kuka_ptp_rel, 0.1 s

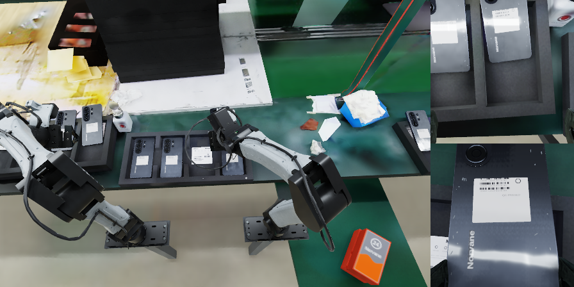R joints 34 79 48 -29 15 24, 298 -82 108, 56 6 -83, 11 -99 0, 78. L joints 49 91 85 -67 20 46, 268 451 201, 45 -2 -89, 0 -100 2, 98. Camera -157 -39 880, 49 0 -87, -4 -100 -2

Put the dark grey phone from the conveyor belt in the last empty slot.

R: PTP_REL {A1 3.40, A2 0.15, A3 0.17, A4 -1.44, A5 1.78, A6 3.31}
R: GRIP(37.7)
L: GRIP(98.2)
